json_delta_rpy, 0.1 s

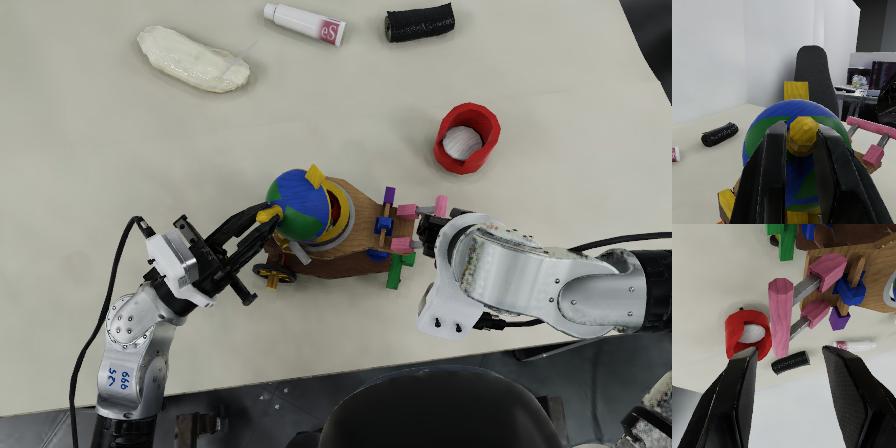R 269 -90 198, 52 -1 -86, 33 93 18, 36. L 298 97 218, 51 -82 27, -85 -53 0, 14. Camera 94 49 686, 37 -5 -93, -13 -99 0

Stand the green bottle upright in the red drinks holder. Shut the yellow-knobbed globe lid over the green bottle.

{"right": {"position": {"x": 0.6, "y": 0.4, "z": 0.6}, "rotation": {"roll": 0.1, "pitch": -0.2, "yaw": 0.1}}, "left": {"position": {"x": 2.4, "y": -4.0, "z": 0.1}, "rotation": {"roll": 2.9, "pitch": 1.8, "yaw": 0.0}, "grip": 0.00}}
